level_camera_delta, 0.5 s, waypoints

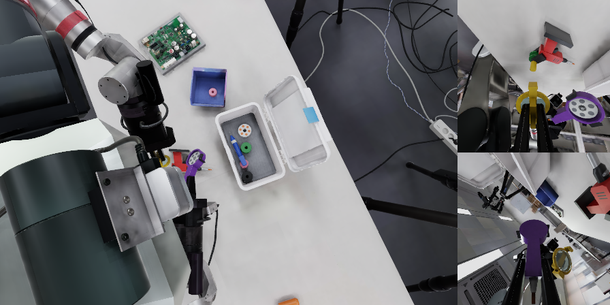R -116 733 36, -2 2 100, -75 66 -3, 20. L -195 738 100, 11 77 -63, 95 10 29, 8. Camera 918, 0 99 15, 100 0 0

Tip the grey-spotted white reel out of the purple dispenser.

R499500500500500500480 L500505508504503498492
